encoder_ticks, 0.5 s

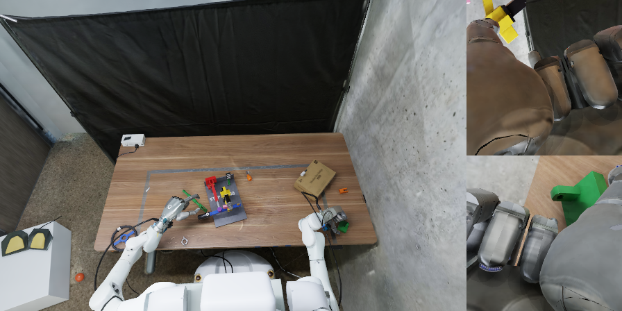R joints -70 -20 9 -113 -125 7 69, 359 -558 48, -46 -73 -50, -84 54 -1, 77, tips -52 -123 233, -50 -215 234, -13 -144 130, 6 -146 130, 25 -150 123. L joints 61 61 24 -89 32 -42 42, 459 173 179, 37 -80 -47, 76 -3 65, 45, tips -40 136 237, -39 189 236, -12 143 138, 9 144 134, 28 149 125. Camera -86 2 1391, 56 -1 -83, -4 -100 -2
1249,1818,2146,766,628,2132,2833,77,-52,-123,233,-50,-215,234,-13,-144,130,6,-146,130,25,-150,123,2744,2737,2324,1035,2407,1570,2524,45,-40,136,237,-39,189,236,-12,143,138,9,144,134,28,149,125

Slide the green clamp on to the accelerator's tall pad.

1268,1846,2185,822,603,2150,2768,76,-53,-123,233,-50,-215,234,-13,-144,130,6,-146,130,25,-150,123,2744,2737,2324,1035,2407,1570,2524,47,-39,137,237,-39,189,236,-12,143,138,9,144,134,28,149,125
